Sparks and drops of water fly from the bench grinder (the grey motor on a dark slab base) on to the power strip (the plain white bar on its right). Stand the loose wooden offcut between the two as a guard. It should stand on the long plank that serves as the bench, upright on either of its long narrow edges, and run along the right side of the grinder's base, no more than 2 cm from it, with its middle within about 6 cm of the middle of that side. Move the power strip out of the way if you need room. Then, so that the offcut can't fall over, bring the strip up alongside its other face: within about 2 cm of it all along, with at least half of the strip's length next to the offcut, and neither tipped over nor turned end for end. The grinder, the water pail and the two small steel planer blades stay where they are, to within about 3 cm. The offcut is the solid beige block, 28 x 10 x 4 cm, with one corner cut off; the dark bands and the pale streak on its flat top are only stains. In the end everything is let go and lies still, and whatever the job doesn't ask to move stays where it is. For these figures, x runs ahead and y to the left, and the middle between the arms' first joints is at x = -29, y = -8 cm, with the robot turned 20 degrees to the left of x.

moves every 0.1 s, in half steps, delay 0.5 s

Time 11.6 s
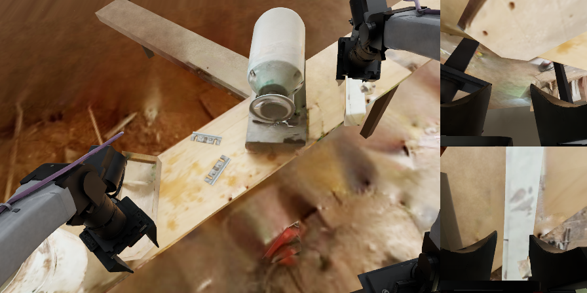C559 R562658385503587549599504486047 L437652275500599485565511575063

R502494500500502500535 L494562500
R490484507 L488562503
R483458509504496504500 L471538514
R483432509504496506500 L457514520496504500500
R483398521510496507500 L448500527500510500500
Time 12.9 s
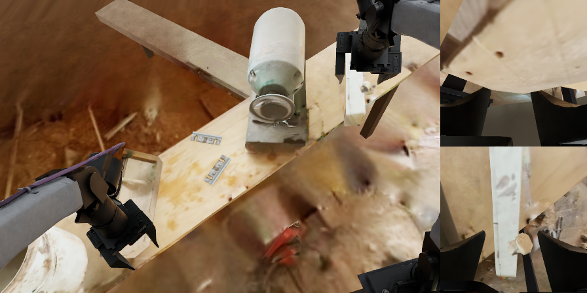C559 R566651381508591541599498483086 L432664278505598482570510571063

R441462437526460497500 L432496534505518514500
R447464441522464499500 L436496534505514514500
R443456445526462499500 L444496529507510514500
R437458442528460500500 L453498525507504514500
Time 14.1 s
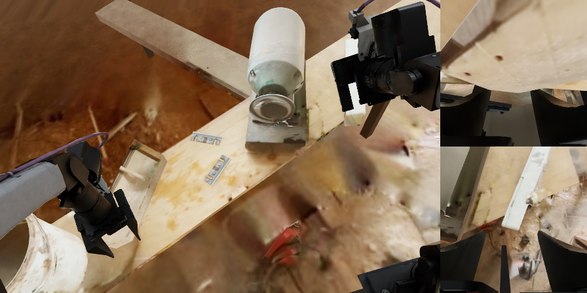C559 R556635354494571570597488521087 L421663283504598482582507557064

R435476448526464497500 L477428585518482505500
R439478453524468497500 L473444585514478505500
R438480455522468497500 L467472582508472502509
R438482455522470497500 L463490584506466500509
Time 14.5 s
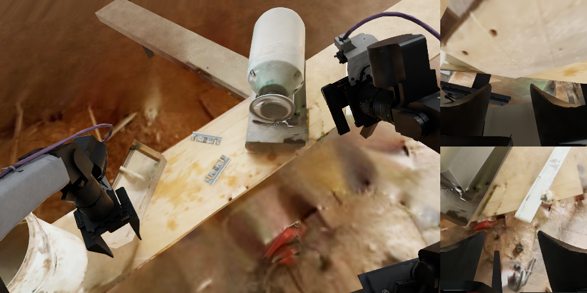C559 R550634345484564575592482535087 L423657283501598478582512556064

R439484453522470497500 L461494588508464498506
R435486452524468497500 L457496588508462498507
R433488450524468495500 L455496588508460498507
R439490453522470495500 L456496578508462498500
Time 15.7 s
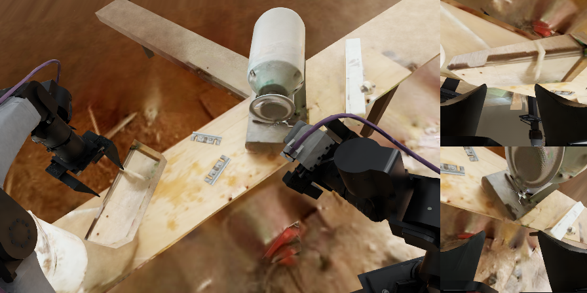C559 R524635320452540578562453563087 L410650318507599490550506586078

R435508452518470493500 L468496528506480500500
R435512450519470489500 L475494519504486500500
R429512448521466491500 L481492513504492500500
R433512450518468493500 L483490509504494500500
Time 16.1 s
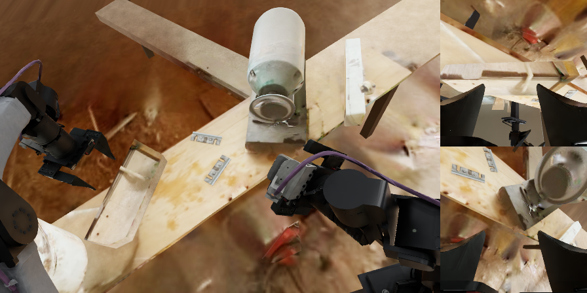C559 R514637313441533574550443565087 L402653325509599493533503594085

R433518448519466489500 L483490509504494500500
R425518446521464491500 L484490507504496500500
R429516448519466491500 L484490507
R425518444519464489500 L482490507
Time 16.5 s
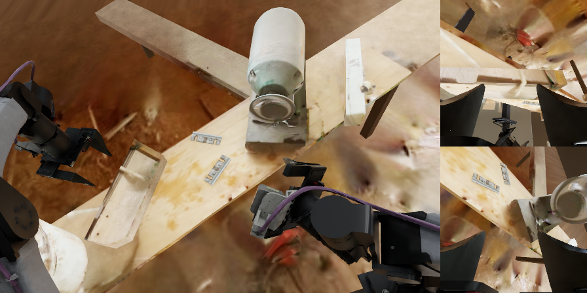C559 R505639308433528569539434564087 L401654327510599495527502596085

R413514439520460493500 L482490507
R411508441518460497500 L482490507
R403504439518458497500 L482490507
R393500436518456499500 L482490507
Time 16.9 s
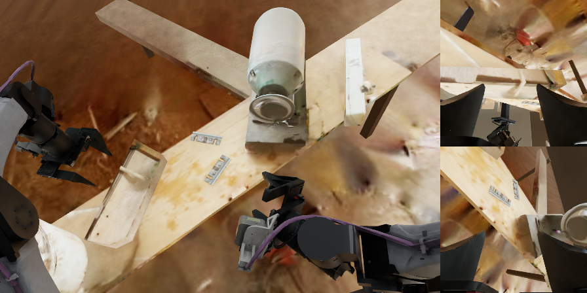C559 R496645301425525562525424561087 L401654327510599495526502597085

R396500434516458501500 L486492505
R394504432518456499500 L492498502
R392506432518454499500 L496500502
R394506432518456501500
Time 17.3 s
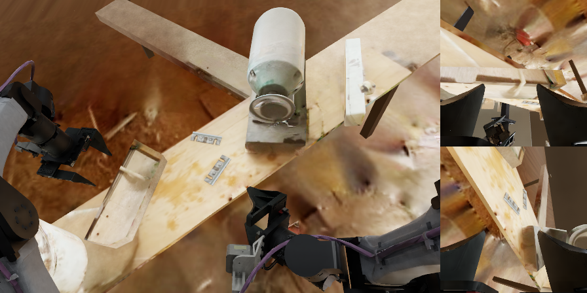C559 R490650297421525556512417555087 L401654328511599495526502597085

R392508432516456501500
R390510432516456501500
R386510432516454501500
R411500439510462505500
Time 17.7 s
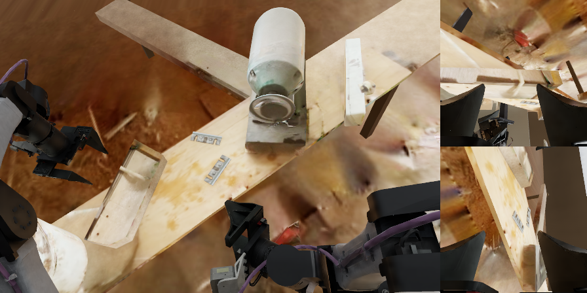C559 R479654292415525546500412547087 L399653328510599497525501597085

R417496443508466504500
R419496449506468506500
R417500451506470506500
R426502454504472504500
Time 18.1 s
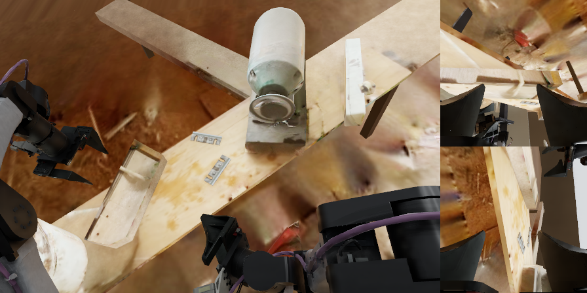C559 R465661287410526534487408536087 L399653328510599497524501597085

R440496459502476504500
R444490463500478506500
R446490467498480508500
R448492467498482506500
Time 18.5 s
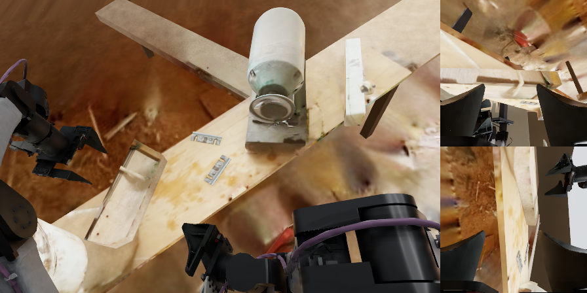C559 R458663284407526528483406531087 L398653328510599497524501597085

R450492469498484506500
R452490471496484508500
R451490473496484508500
R453492475496484506500
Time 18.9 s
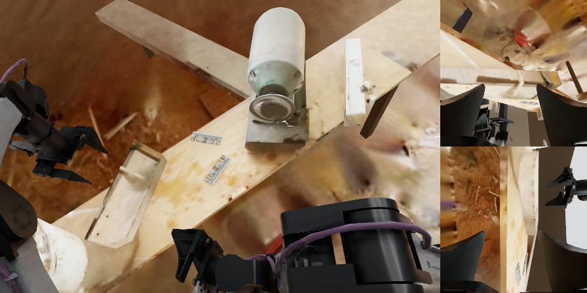C559 R452665282406526523480406526087 L398653328510599497524501597085

R459490476496486508500
R463486474496486508500
R467486472496486508500
R467484472496486508500
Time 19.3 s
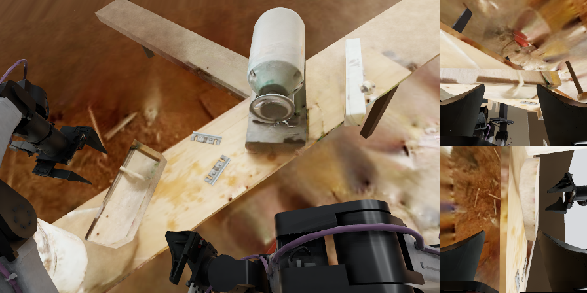C559 R449665282406527522479406525087 L398653328510599497524501597085

R467484472496488508500
R467484472496488508500
R467484472495488510500
R467484472495488510500
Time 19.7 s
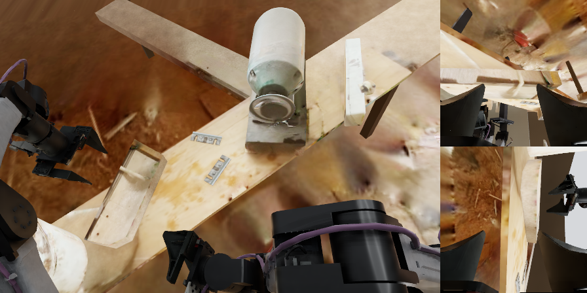C559 R448666282406528521478406525087 L398653328510599497524501597085

R467484472496488508500
R467482472493488510500
R467480472493488510500
R467482472493488510500
R467482472493488510500
R467482472493488510500
R467482472495488510500
R467482472495488510500
R475486477496488508500
R479490477496490506500
R479490477496490506500
R479490479496490506500
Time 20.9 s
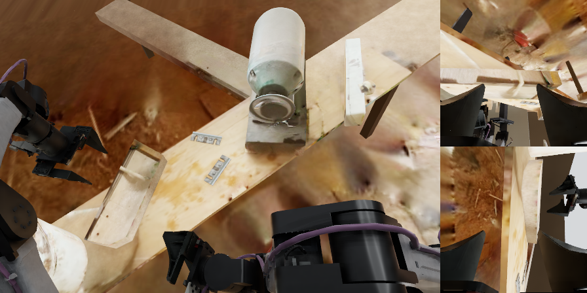C559 R448666282406527521478406525087 L398653328510599497524501597085

R479490479496490506500
R479490479496490506500
R481490479496492506500
R481488479496492506500
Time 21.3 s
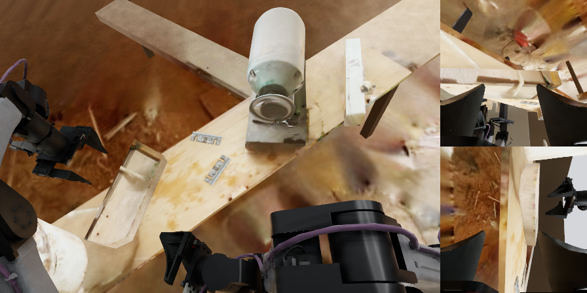C559 R446666281406527519479405525087 L398653328510599497524501597085

R481490481496492506500
R481490481496492506500 L508522492500502500500
R481490481496492506500 L515544487500506500500
R481490481496492506500 L530566470496512500500
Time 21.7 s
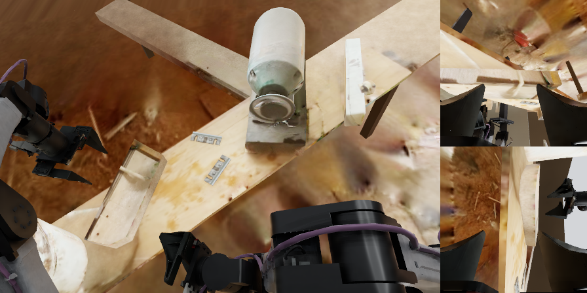C559 R446666281405527519478406525087 L398653328510599497524501597085

R481490481496492506500 L538564460496518500500
R483492483496494506500 L532530470500516500500
R491496487496496504500 L542494470504526502500
R494498492 L548474473508536502500
R496498494 L556468465508546502500
R496498494 L558472463508550502500
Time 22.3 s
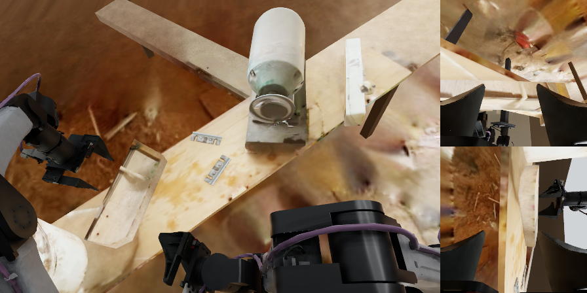C559 R445665281405526518479405525087 L400665325511599494527503596085

R496498494 L563476453504552502500
R496498494 L565480452504554502500
R496498494 L563482449502554502500
R496498496 L561482447502554502500
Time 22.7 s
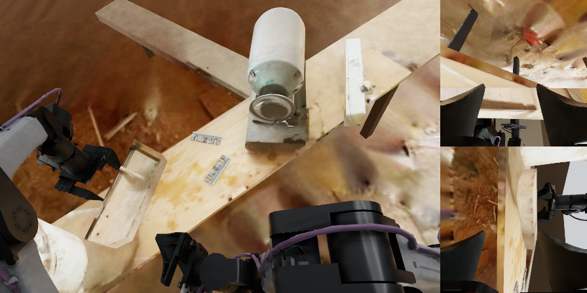C559 R444665280405525517480405526087 L405667321511599493539502592085

R498498496 L559482449502552502500
R498498496 L557482449502550502500
L555484451502540502500
R500498496 L555486449502530500500
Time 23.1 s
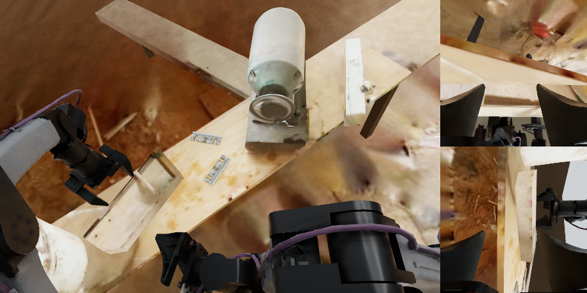C559 R444665280405525517480406526087 L413666316509599492558501582085

L538486460502518500500
L538486462502510500500
L538486464504506500500
L542486462
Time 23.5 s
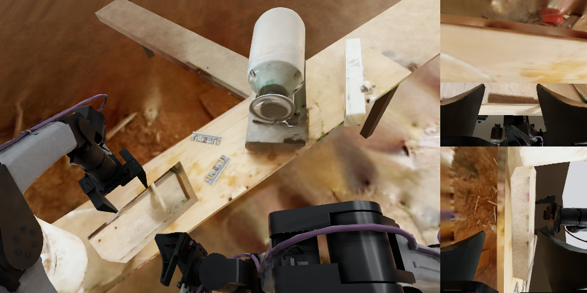C559 R444665280404525517480406526087 L421666310507599490576501565085

L536486466
L532488472
L528488473
L530488472
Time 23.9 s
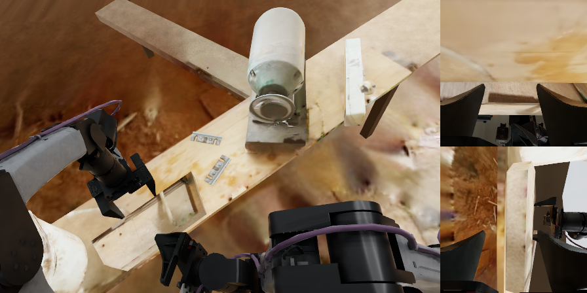C559 R444665280404524516480406526087 L426666306506599490581501558085

L532488472
L532490472
L532488474
L525488475
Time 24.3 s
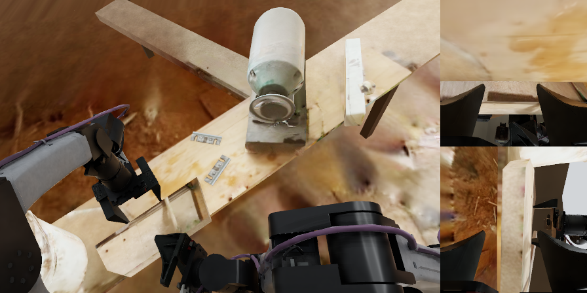C559 R444665279404524516480406526087 L429665303506599490582501557085

L521488479
L517490483
L517490483
L517490483
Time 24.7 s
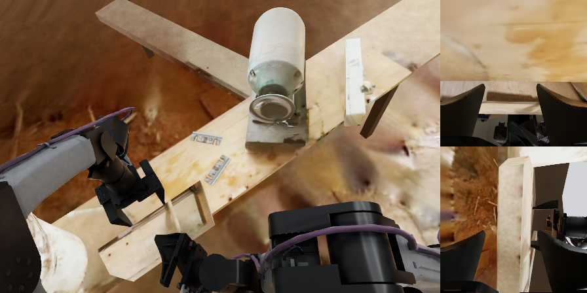C559 R444665279404524516480406526087 L432665301505599490582501557085

L517490483
L517490483
L517490483
L515490487
L508494492
L504498496
L504498496
